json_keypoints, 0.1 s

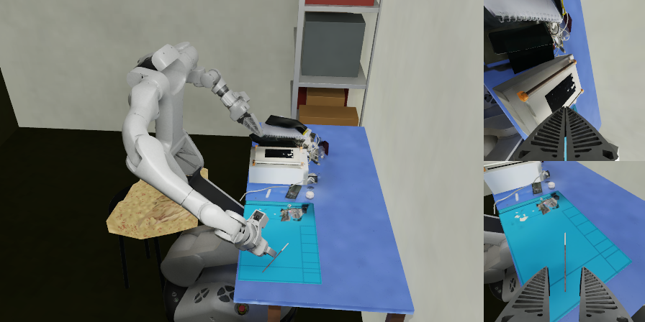R 523 -334 98, 17 58 -80, 96 -27 0, 59. L 303 265 202, 75 -13 -65, 64 -12 76, 0. Camera 842 -1464 1286, -28 78 -56, 94 34 0
{"right": {"points": [503.1, -403.6, 194.2, 485.2, -323.3, 98.3, 561.2, -344.8, 98.6]}, "left": {"points": [212.7, 281.4, 279.2, 309.3, 264.2, 209.4, 296.6, 266.5, 194.1]}}

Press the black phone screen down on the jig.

{"right": {"points": [502.5, -405.4, 193.3, 483.7, -325.0, 97.4, 560.9, -346.9, 97.5]}, "left": {"points": [212.7, 281.5, 279.0, 309.3, 264.2, 209.3, 296.6, 266.5, 194.0]}}
